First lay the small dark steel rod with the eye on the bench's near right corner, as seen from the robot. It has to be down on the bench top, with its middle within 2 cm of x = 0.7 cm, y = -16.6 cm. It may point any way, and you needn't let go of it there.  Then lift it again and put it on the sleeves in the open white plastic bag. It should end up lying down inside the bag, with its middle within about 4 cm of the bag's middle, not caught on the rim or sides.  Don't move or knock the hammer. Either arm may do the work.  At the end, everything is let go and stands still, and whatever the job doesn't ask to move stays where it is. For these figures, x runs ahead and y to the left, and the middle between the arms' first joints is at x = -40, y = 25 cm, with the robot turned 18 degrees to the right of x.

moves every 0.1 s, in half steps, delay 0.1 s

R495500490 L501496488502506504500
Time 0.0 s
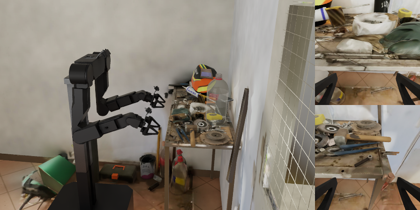C520 R503684636593536491491498400100e385695635 L513686750592538491491500400099e399695772

R488498477 L500492478507512509500
R480498458 L506478455510522515488
R470500439 L508464439514530517488
R460498423 L511454427516538519481
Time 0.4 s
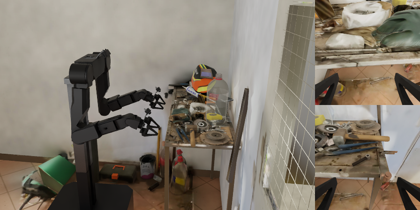C520 R501685630593536492491499400100e382694631 L513686742584552483478503403086e406695773

R458492422 L506456417516542523488
R456490416 L508454417518542524481
R456492416 L510458417518542524489
R461492425 L512466414519542526482
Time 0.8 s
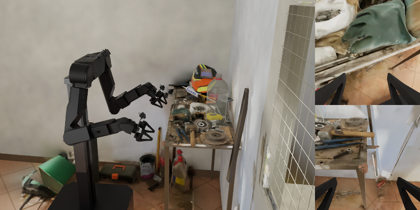C520 R493685616593536492492500400100e374690622 L513678724564570467449506414062e428689775

R465494431 L510474415519542530489
R473498446 L512474396517540529483e678372575
R477502452 L515480404528540521490
R483506468 L514490398523532514490
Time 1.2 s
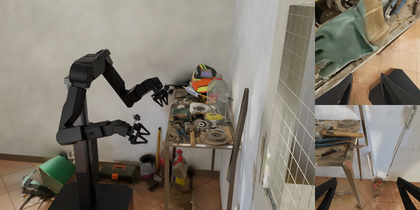C520 R488683606594534491491498400100e368686616 L514671704537584460425502434040e455674777

R487506473 L510496378511524511500e590432429
R492504485 L499508365501518508500e562458412
R495506488 L506508371500510502500
R495506492 L510504374498508498500
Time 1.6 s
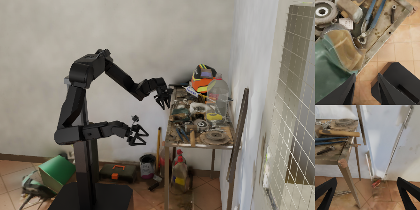C520 R487683603593535491491498400100e367685614 L515670679529586458417500444037e472659766

R495506492 L510506370496508498500
R495506494 L510514378496506498500e532456415
R495504494 L515520388496504496500e527452423
R495504494 L520542412495504492500
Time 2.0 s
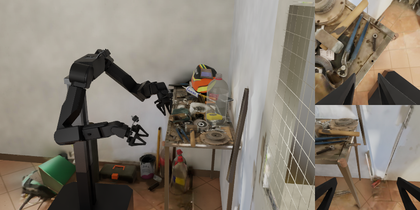C520 R487684603593535491491498400100e366685614 L517670653529582451414500448037e476655749

R497502494 L520558420489502493500
R497502494 L519574450491502495500
R498502496 L515582470494500499500
R498502496 L513574487496498498500
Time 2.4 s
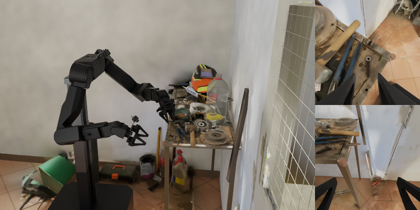C520 R487684603593535491491498400100e366685614 L521678640534574442413501450037e476653740

R498502496 L509562487496500498500
R498502496 L503542488e501498494
R498502496 L499534494500500500500e504492496
R498502496 L498522498
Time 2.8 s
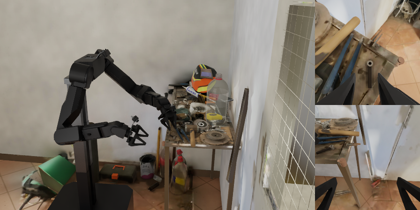C520 R487684603593535491491498400100e366684614 L522687637534572439413500451037e475654738

L504506504
L507502505
L505502506
L505502506
L505502506
L504502504
L504502504
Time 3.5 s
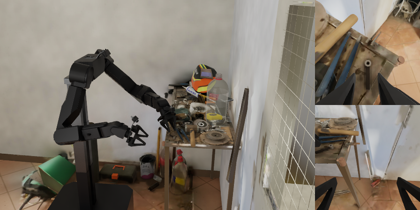C520 R487684603593535491491498400100e366684614 L522687637534572439413501451037e475654738

L502502504
L502502504
L502502504
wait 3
L502506500
L502510496
L503520494
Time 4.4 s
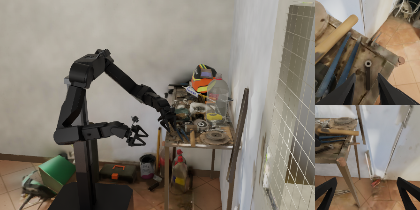C520 R486684603593535491491498400100e366684614 L523688637535572440413501451037e475654738

L503528492
L497530488
L495532490e501494488
L495532494e501494494
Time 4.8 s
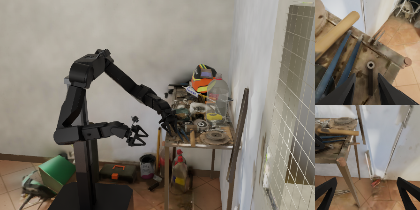C520 R486684603593535491491498400100e366684614 L523692635535571439413500451037e475654736

L498528500
L502516500
L500514498
L498516500
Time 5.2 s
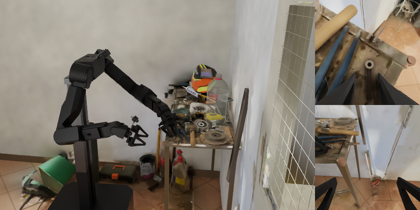C520 R486684603593535491491498400100e366684614 L524695635535571439413500451037e475653736

L496516500
L496516500502502502463
L496514500502502502463e504494498
L501516506502498502477
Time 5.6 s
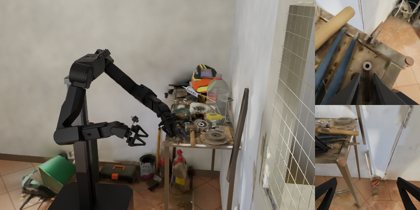C520 R486684603593535491491498400100e366684614 L522695634534570437412499452007e476653735

L505514510504498500493
L501514506502498502493
L501514506502498502493
L501514506
L501514508
L503514508
L503510506
L503512506
L503512506
L503512506
L503512508
L500482502
L495452494500500500493
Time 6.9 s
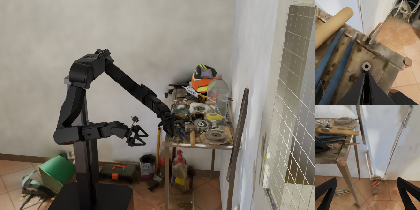C520 R486684603593535491491498400100e366684614 L523695634534572439413500451007e476652735

L481446470498510498493
L471448453496516496493
L480468462498512498493
L478494464498510500493
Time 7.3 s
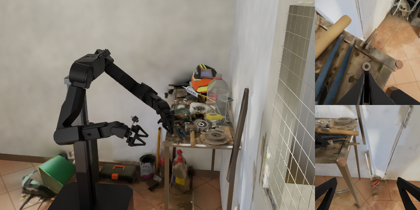C520 R486684603593535491491498400100e366684614 L520688630531572437410501456007e477649733

L488518479
L493528491502502502493
L491520493e503492492
L491514491e503490494
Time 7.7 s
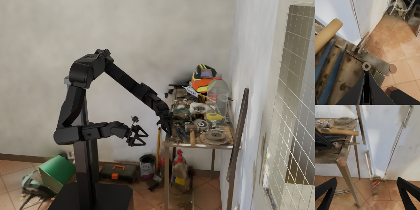C520 R486684603593535491491498400100e366684614 L518692628529572437409499458007e477648731

L493512495
L502506496
L497506492
L495510492
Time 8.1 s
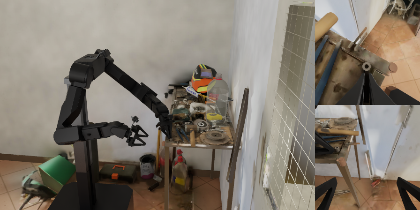C520 R486684603593535491491498400100e366684614 L519695628529572438409500458007e477648730

L493512491
L491512493
L494508497
L494508497e502494498
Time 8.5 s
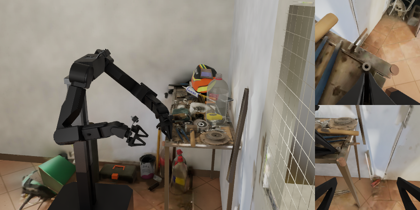C520 R486684603593535491491498400100e366684614 L519695627529571436409500458007e477648729

L494508497
L492510501
L494506501
L494508501
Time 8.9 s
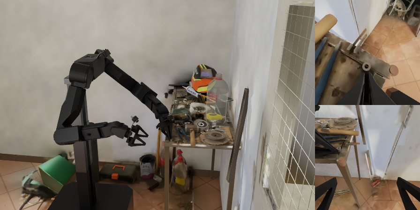C520 R486684603593535491491498400100e366684614 L519695627529571436409501458007e477647729

L494506501
L494506501
L494506501
L494506501
L494508501
L494506501
L496506500
L494506501
L496506500
L494506501
L496506500
L494492505
L495480509
L493452511
L500428518
L514402541494498497493
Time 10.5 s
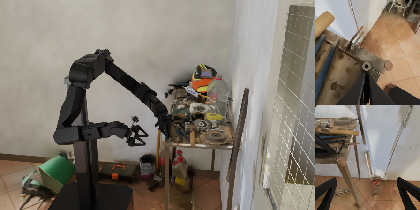C520 R486684603593535491491498400100e366684614 L516692629527575440409500459007e479646733

L524382558492494497493
L530388583494490497493
L534400597496488496493
L542422606496486496493
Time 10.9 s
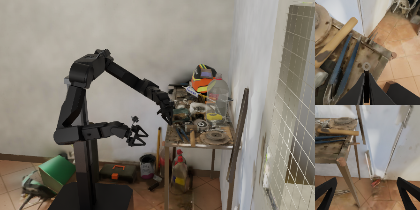C520 R486684603593535491491498400100e366684614 L522675646532576443412500452007e482643747

L553436611496484496493
L561458615498482498493
L570470616498480498493
L571478616498480500493
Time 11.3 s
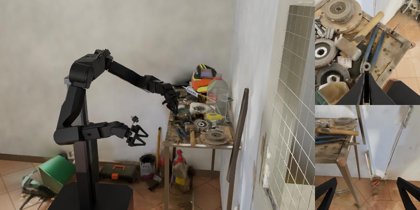C520 R486684603593535491491498400100e366684614 L533670668538576448419500441007e483641764

L572478618500480500493
L574480619500480498493
L576484619500480498493e486496560
L576492621500478500493e485498554
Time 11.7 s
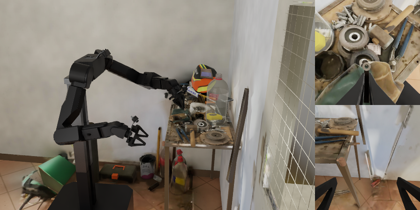C520 R486684603593535491491498400100e366684614 L545669690543578454426501433007e481639777

L576498617498478500493
L572510620500480502493
L574506623500478502493
L572504618500480500493
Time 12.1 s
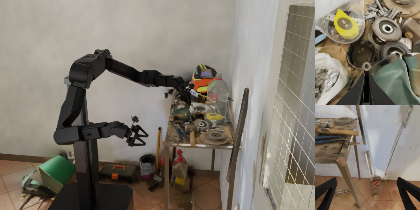C520 R486684603593535491491498400100e366684614 L557672711547579460434501424007e479637785

L571498610498482500493
L566510596498484500493
L561522587498486498493
L549534570498490500493
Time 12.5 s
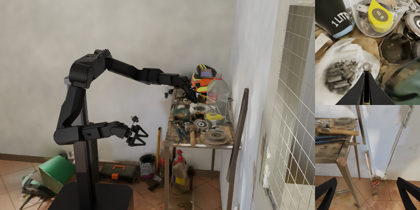C520 R486684603593535491491498400100e366684614 L569676728549579463440500420007e479634788

L542540558500494500493
L536538539
L528536521
L518530500
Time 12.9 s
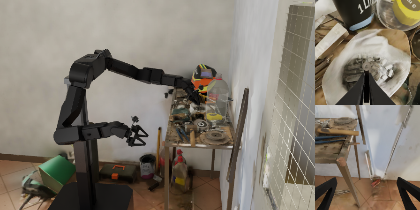C520 R486684603593535491491498400100e366684614 L575685737550579464442499418007e480633786

L514522499
L512512499
L512508499
L510502497
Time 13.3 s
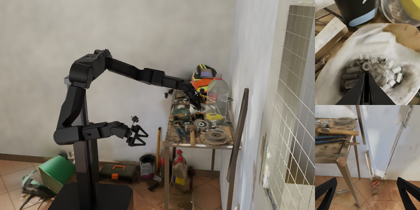C520 R486684603593535491491498400100e366684614 L576689738550579464443499418007e482633782

L506504497
L502504496
L502504496
L500502496
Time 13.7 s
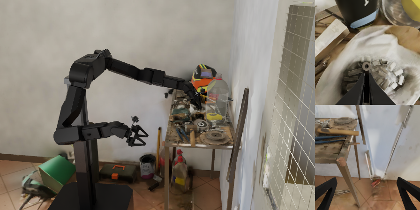C520 R486684603593535491491498400100e366684614 L577689738551578464443499418007e482632781

L500502496
L500502496
L500502496
L500502496
L500502496
L500502496
L500500496
L500500496
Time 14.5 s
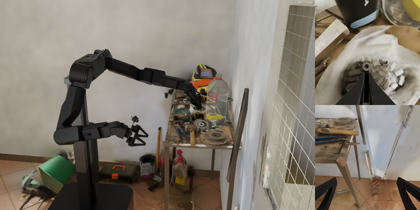C520 R486684603593535491491498400100e366684614 L577689738551578464443500418007e482632781

L500500496
L500500496
L502498496
L502498496
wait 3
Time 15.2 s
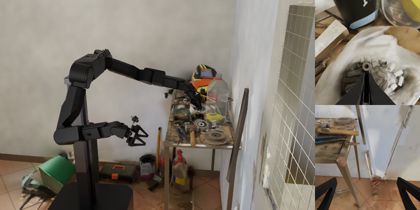C520 R486684603593535491491498400100e366684614 L577689737551578464442500418007e483632781

hold
L498502500500498500514
L500502500500498500514
L500498498500500500513
L500498496
L500496496
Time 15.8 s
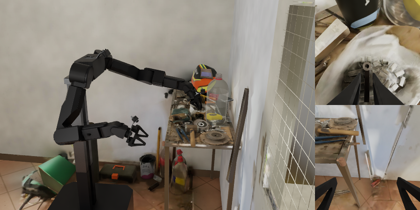C520 R486684603593535491491498400100e366684614 L577690737551579465443500418020e483632781

L500496498
hold
L498488500
L494480501
L490462501
L485452508
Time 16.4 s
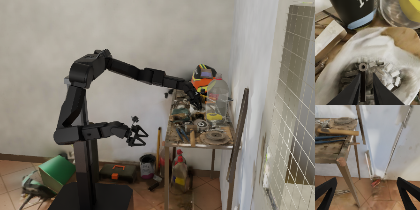C520 R486684603593535491491498400099e366684614 L576687735550580466442502419020e482632783

L477444514494500499512
L471438511494500497512
L468442505496502496517
L466446501496504496511
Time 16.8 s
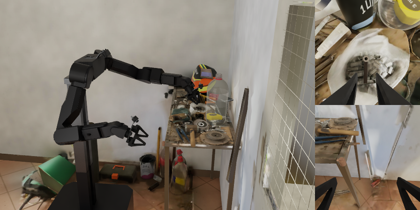C520 R486684603593535491491498400099e366684614 L571678739550580467443502418035e479633790

L472456501494502497513
L476464502494500499508
L482476506496500500507
L488480503
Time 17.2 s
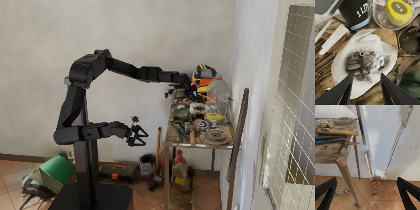C520 R486684603593535491491498400099e366684614 L567672738550580466442502419047e476633795

L495486507
L497490508
L497492508
L497492508
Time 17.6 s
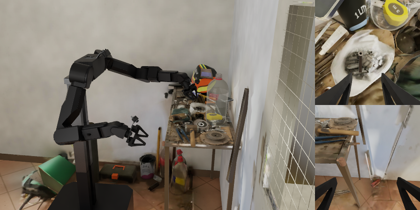C520 R486684603593535491491498400099e366684614 L567671738550579466442502419048e476633796

L499492508
L499494508
L499494510
L499494508
L499494508
L499494508
L499494508
L499494508
L499496508
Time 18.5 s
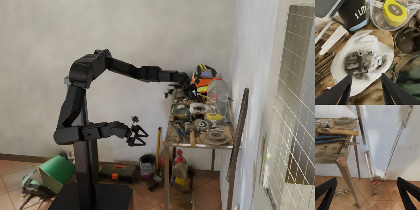C520 R486684603593535491491498400099e366684614 L567671738550579465442501419048e476633796

L498498504
hold
hold
hold
